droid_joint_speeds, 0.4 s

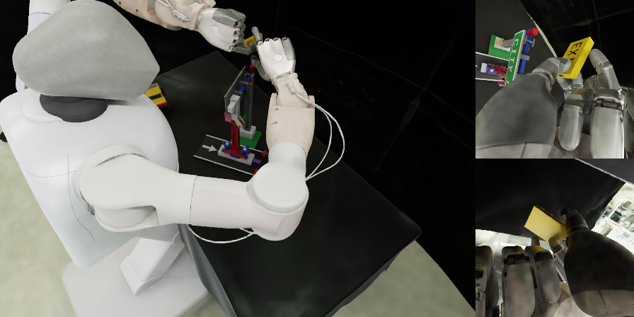R joints 93 -42 -5 86 -95 -47 24, 513 19 425, 37 88 -29, -22 -22 -95, 56, tips -53 -64 202, -49 -131 201, -22 -78 97, -3 -80 91, 16 -85 80. L joints 146 -42 -35 114 -133 1 5, 489 29 433, 85 0 -53, 14 -97 22, 11, tips -39 86 191, -39 106 192, -25 78 97, -3 80 93, 15 86 83. Camera -18 -594 950, 36 49 -79, 80 -61 -1

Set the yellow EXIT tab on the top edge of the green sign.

[-0.13, -0.09, 0.19, 0.06, -0.07, 0.10, 0.04, 0.38, 0.000, 0.000, 0.000, 0.000, 0.000, 0.000, 0.000, 0.000, 0.000, 0.000, 0.000, 0.000, 0.000, 0.000, 0.000, 0.00, 0.00, 0.00, 0.00, 0.00, 0.00, 0.00, 1.00, 0.000, 0.000, 0.000, 0.000, 0.000, 0.000, 0.000, 0.000, 0.000, 0.000, 0.000, 0.000, 0.000, 0.000, 0.000]
